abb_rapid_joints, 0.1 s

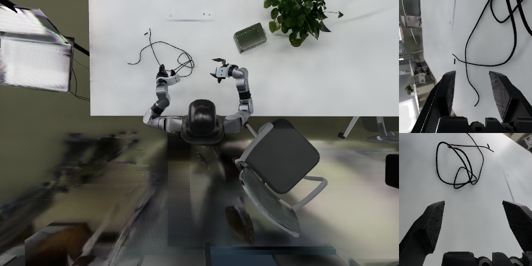R joints -32 -31 3 -7 -5 11 71, 315 -57 131, 33 82 -47, 88 -10 46, 70. L joints -14 47 -8 -47 61 49 -73, 302 204 145, 81 3 -59, -57 -18 -80, 40. Camera -4 17 1333, -3 0 -100, 0 -100 0
T_ROB_R: MoveAbsJ [-32.1,-31.1,3.4,-7.2,-4.6,10.6,70.8], vmax, fine, tool0;
T_ROB_R: g_MoveTo 70.1;
T_ROB_L: MoveAbsJ [-14.3,47.3,-8.1,-47.0,60.5,49.4,-73.3], vmax, fine, tool0;
T_ROB_L: g_MoveTo 40.5;

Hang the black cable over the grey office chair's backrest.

T_ROB_R: MoveAbsJ [-49.1,-26.6,17.0,5.7,-13.0,8.6,71.9], vmax, fine, tool0;
T_ROB_R: g_MoveTo 65.5;
T_ROB_L: MoveAbsJ [-8.5,52.9,4.0,-42.6,53.6,46.2,-72.5], vmax, fine, tool0;
T_ROB_L: g_MoveTo 41.2;
